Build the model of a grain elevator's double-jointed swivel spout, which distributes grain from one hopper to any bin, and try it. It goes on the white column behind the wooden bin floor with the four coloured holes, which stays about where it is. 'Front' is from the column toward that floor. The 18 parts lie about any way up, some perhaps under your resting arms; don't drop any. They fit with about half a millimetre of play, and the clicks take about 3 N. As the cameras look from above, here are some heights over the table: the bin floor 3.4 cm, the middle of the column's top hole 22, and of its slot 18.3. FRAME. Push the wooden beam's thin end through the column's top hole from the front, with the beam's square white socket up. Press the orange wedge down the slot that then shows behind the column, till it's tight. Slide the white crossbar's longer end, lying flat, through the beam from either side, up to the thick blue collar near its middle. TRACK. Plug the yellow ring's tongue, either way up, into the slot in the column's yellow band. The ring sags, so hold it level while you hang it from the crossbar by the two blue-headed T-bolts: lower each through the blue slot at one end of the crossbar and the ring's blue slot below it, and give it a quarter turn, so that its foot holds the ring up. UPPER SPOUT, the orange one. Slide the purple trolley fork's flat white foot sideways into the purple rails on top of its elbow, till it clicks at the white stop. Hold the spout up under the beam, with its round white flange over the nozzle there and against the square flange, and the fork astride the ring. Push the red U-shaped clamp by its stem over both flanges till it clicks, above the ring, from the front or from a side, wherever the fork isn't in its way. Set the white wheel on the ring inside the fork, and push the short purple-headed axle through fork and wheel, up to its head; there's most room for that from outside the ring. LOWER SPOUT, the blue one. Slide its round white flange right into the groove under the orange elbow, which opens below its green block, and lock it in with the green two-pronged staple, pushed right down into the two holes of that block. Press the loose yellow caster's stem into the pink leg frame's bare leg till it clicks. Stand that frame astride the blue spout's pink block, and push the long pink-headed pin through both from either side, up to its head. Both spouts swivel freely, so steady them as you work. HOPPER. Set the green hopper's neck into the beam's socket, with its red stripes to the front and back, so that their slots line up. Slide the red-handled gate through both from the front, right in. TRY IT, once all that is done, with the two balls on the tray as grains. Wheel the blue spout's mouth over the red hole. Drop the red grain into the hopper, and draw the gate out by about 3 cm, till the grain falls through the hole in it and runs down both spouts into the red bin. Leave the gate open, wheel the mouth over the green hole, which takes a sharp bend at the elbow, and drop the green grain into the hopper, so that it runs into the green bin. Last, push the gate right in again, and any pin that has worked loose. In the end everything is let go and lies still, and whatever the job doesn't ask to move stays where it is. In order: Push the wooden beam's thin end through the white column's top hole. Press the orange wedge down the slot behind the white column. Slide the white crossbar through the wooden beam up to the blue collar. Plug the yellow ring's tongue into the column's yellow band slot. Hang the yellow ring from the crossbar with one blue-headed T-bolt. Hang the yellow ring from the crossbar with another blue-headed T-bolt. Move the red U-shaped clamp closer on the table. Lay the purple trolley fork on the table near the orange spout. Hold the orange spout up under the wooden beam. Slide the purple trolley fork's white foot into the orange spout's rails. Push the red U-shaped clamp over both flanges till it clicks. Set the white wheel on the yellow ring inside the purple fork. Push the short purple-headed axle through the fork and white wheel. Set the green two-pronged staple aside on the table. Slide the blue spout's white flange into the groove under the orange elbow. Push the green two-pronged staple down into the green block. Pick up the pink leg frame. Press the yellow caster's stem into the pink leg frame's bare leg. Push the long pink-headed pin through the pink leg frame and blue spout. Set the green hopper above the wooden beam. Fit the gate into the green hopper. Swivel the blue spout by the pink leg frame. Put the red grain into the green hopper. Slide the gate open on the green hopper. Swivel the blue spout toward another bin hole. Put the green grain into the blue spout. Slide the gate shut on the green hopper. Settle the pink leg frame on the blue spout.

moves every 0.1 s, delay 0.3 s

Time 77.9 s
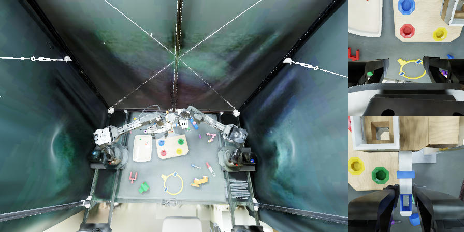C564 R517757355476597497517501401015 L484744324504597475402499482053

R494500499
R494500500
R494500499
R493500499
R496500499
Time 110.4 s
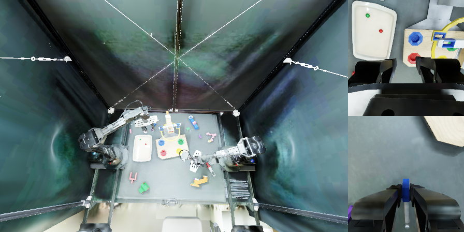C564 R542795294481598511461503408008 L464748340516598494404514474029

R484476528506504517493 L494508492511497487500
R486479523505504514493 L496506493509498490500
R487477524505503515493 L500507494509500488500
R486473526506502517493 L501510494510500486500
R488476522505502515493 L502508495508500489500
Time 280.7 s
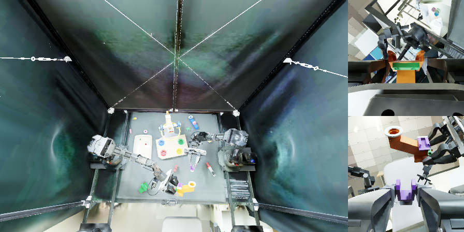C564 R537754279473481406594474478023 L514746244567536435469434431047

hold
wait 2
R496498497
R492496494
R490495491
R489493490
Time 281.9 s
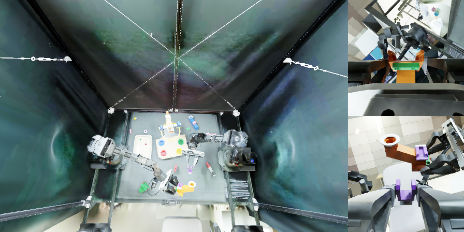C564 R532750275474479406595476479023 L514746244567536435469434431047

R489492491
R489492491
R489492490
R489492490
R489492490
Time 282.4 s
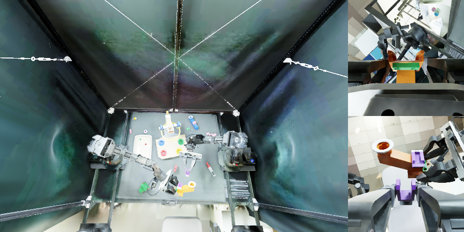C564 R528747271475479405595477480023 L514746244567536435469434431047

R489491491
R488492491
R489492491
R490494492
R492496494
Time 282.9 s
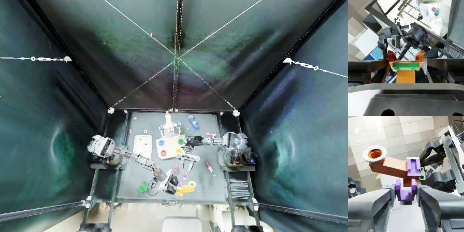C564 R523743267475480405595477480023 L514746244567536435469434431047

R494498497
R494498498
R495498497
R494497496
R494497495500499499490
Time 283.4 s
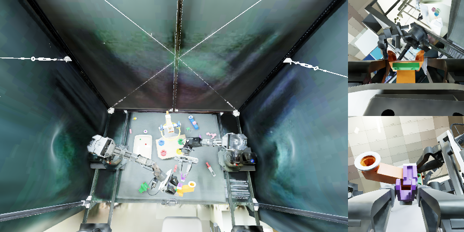C564 R520741264475480405595477480023 L514746244567536435469434431047

R494498497
R496499498
R497500499
R498500500
hold
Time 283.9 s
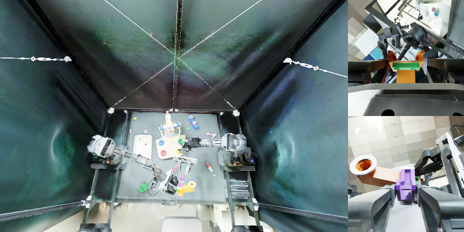C564 R518740262476480405595477481023 L514746244567536435469434431047

hold
hold
hold
hold
hold
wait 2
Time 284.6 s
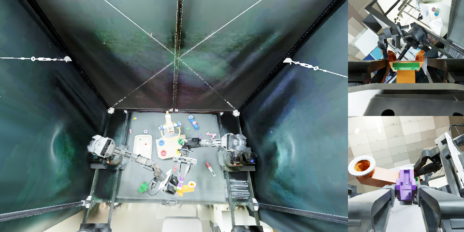C564 R518740262476480405595476481023 L514746244567536435469434431047

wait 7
R499500501500500501490
R499500501500499502490
R500500500
hold
R500500499
R500499498
R499498497
R499498497
R499498497
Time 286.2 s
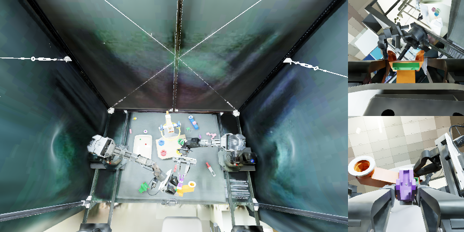C564 R518740262477479405596477481023 L514746244567536435469434431047

R499497496
R498496497
R499496496
R499495496
R499495496
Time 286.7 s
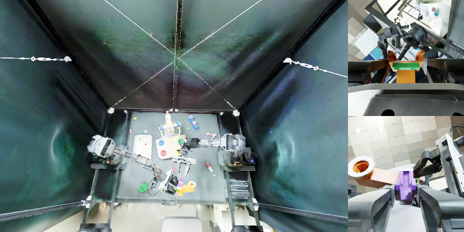C564 R517740261477480405596478482023 L514746244567536435469434431047

R500494496
R499494496
R500494495
R500494495
R501494496
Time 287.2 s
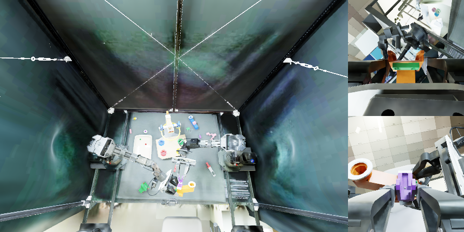C564 R516739260477480405596478481023 L514746244567536435469434431047

R501495497
R501495498
R502495497
R502495497
R502496498
R501498498
R500498500
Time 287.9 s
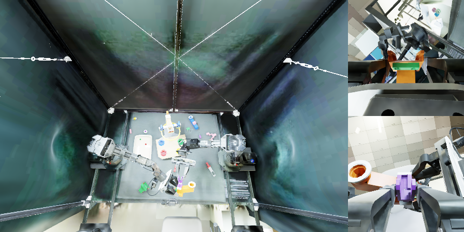C564 R516738260477480405596478481023 L514746244567536435469434431047

hold
hold
hold
hold
hold
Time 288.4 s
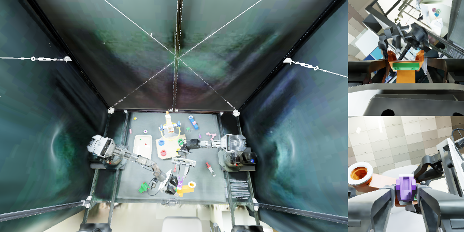C564 R516737259477480405596478482023 L514746244567536435469434431047

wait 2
R499499499
R499498498
R498496497
R498496496
R497494495
R498494495
R497493495
R497493494
R497492495 L501501502
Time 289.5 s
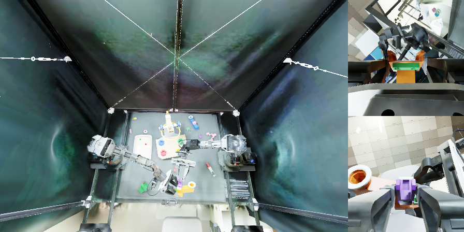C564 R516736258477480405596478482023 L514746244567536435468434432047

R498492496 L502501503
R498491496 L503502503
R498491495 L502502503
R499491495 L503502505
R499490494 L503502505
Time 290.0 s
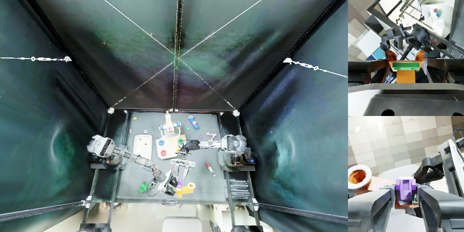C564 R515736257477481405596477482023 L513745243566535434467434432047

R498489494 L504502506
R498489493 L504502506
R498489494 L504503507
R499491495 L504503507
R500491496 L505503507
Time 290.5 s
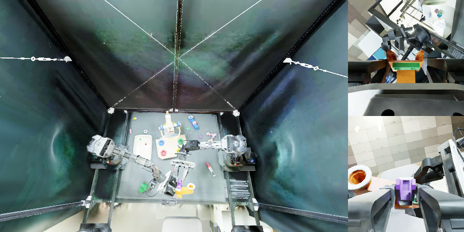C564 R514735256477481404596477481023 L513745242566535434467434432047

R500493497 L504503507
R499493497 L504503507
R500494497 L504503506
R500494498 L504503506
R500496498 L504503506
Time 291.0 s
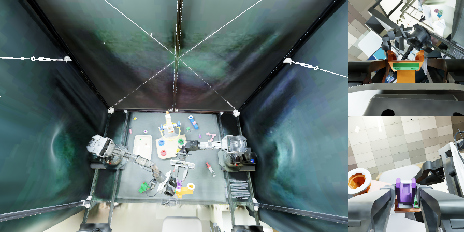C564 R514734255477481405596477481023 L513745242566535434467434432047

R500496498 L503503505
R500497499 L503502505
R501497499 L503503505
R500497499 L503503505
R500499500500500500514 L503503505
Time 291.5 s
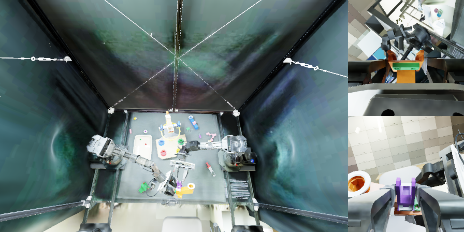C564 R514733254477480405596478481023 L513745242566535434467434432047

R500501501500500500510 L503503505
R501502502500500500507 L503503505
R501506504 L497502494
R501507504 L492501485501504500490
R501507504 L493500485500503500490
R501507504 L495500489
R501508504 L498500496
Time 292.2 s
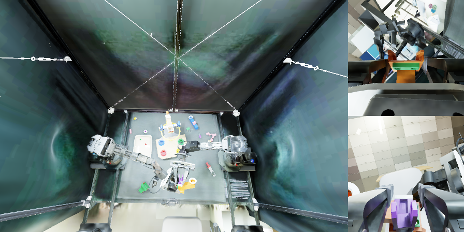C564 R514732254477479405596478482032 L516746247569536437470435430047

R501507504
R501507503
R500507504
R499505503
R499504502
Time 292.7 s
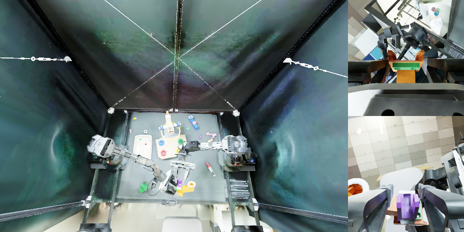C564 R514732254478479405596479482032 L514746244568536436469434431047

R500502501
R500502500
R499502500
hold
hold
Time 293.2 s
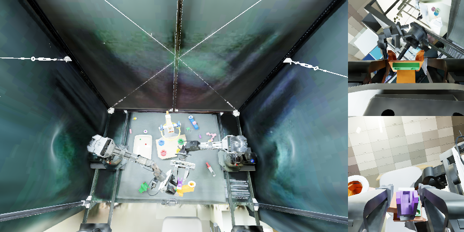C564 R514733254477480405596478482032 L514746244568536436469434431047

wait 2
R500503500506499499500
R500506500512498498500
R501505501516497497500
R501500501517496499500
R501497501514497501500
R501497500513497501500
R501498500513497500500
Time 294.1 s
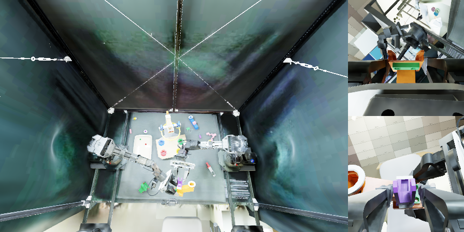C564 R515738255480497402595475482032 L514746244568536436469434431047

R501498500511498500500
R501498500507499501500
R500500500500500500500
R500500500500500500500 L501498500
hold
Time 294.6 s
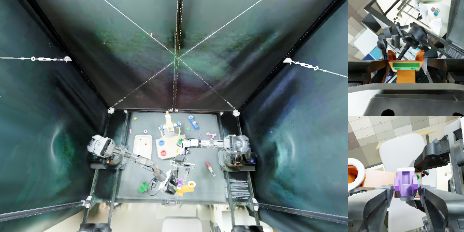C564 R516739255485512402595475482032 L514746244568536436469434431047

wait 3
R499498500 L501498500
R499497499501500501500
R499495499
R499493499501500503500
R500493499
R500493498
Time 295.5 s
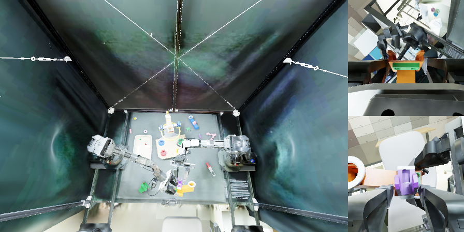C564 R516740255485513402595475482032 L514746244568536436469434431047

R499494499
R499493499
R499493499
R499494499
R500496498
R500497499 L499502500
R500497500
R501498499
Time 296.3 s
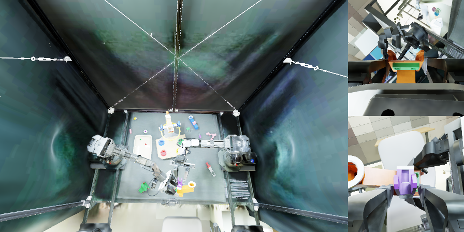C564 R516739256484514402596477481032 L514746244568536436469434431047

hold
L499502500
hold
hold
hold
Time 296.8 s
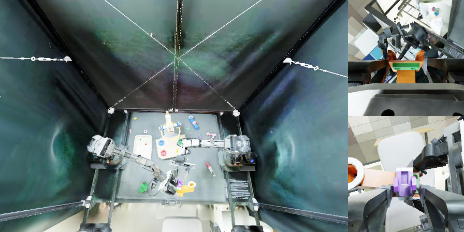C564 R515738255484514402596478481032 L514746244568536436469434431047

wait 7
R500500501500500499468
R500501501500500499468
R500501501500500500477
R500501500500500500477
R500501500500500499477
hold
hold
hold
hold
R499500501497501500490
R499501501494501501490
R499501502492502502490
R500501500491502501490
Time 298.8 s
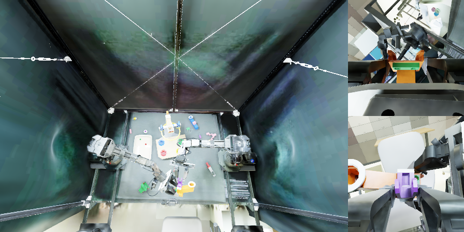C564 R516738255484514402596478481024 L514746244568536436469434431047

R499501500494501500490
R499500499496501500490
R498498498
R498498497
R498498498498500500490
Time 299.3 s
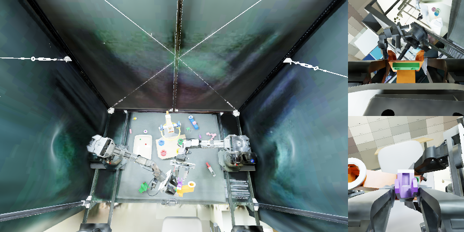C564 R516738255482505402596478481024 L514746244568536436469434431047

R497497497
R497496497497501500490
R497496496
R497496495
R497496496 L501502501
R497496496498500501490
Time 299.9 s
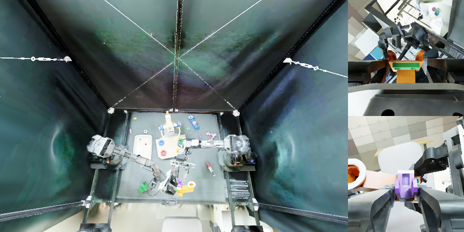C564 R515738255481504402596478481024 L514746244568536436469434431047

R497495496
R497495495 L501502501
R496494495
R496494494
R496492494 L501502502
R496492493 L501501502
R496491494 L502501503
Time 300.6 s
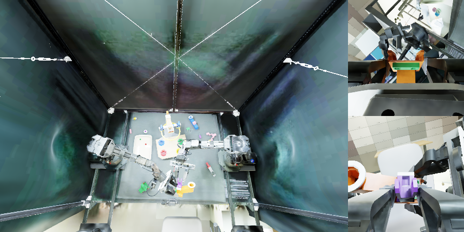C564 R515737254481503402596478481024 L514746243567536435469434431047

R496491493 L502501503
R496490493 L502501504
R496490494 L503500504
R500500500500500500490 L503500505
L503501505
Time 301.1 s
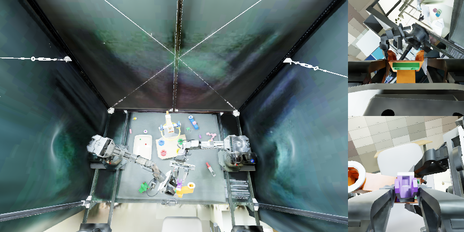C564 R515737253481503402595477480024 L513746243567536435468434432047

L503502505
L503501504
R500499499500501502490 L502501504
R500499499500501505490 L502501504
R500498499499502506490 L502501504
R501498499499502506490 L502500504
R501498498500501504490 L502500503
R500497497 L502500503
R500496496 L502500503
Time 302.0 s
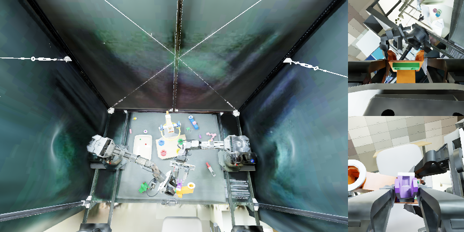C564 R515737253479502402596482479023 L513746243567536435468435431047

R499496495 L502500503
R499495495 L502500503
R499494494 L501499502
R498493494 L502499502
R498493494 L502500503
R498493493 L502500503
R498492493 L501500502
R498491492 L502500503
